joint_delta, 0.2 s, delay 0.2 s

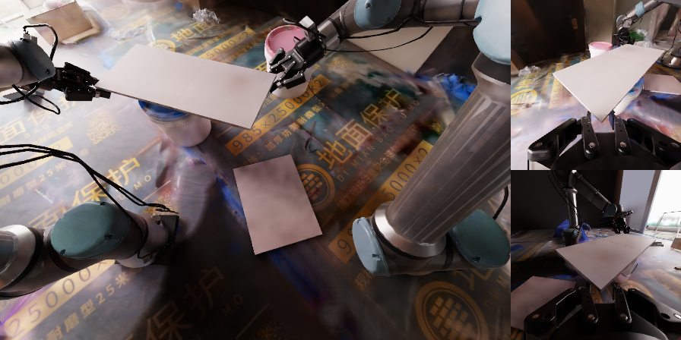R joints 95 -70 101 -83 -33 49, 437 15 209, -40 80 -44, 89 45 0, 41. L joints 116 -89 124 -125 -138 269, 413 514 207, 33 -66 -67, -90 -44 0, 40. Camera -64 32 651, 43 3 -90, 2 -100 -2

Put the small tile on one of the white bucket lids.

R532497528407528580499 L530539452558496570499
